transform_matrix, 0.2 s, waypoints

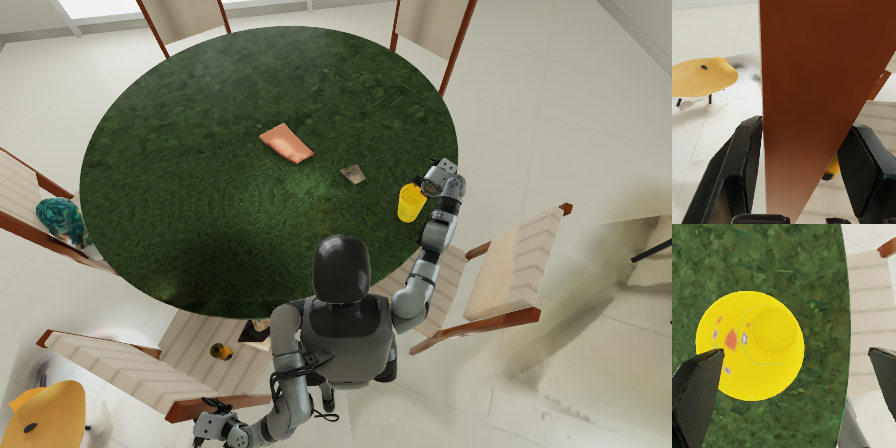R 398 -256 178, 37 -14 -92, -64 -76 -14, 81. L -196 387 45, 38 87 -31, 93 -37 10, 40. Camera -175 7 1029, 48 3 -88, 1 -100 -2
right matrix: 0.675 -0.636 0.374 0.398 -0.636 -0.759 -0.142 -0.256 0.374 -0.142 -0.916 0.178; gripper: 0.081
left matrix: 0.029 0.926 0.377 -0.196 0.326 -0.366 0.872 0.387 0.945 0.097 -0.312 0.045; gripper: 0.040

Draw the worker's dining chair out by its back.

right matrix: 0.675 -0.636 0.375 0.398 -0.636 -0.759 -0.140 -0.256 0.373 -0.144 -0.916 0.178; gripper: 0.082
left matrix: 0.021 0.965 0.260 -0.238 0.341 -0.252 0.906 0.369 0.940 0.069 -0.334 0.048; gripper: 0.000
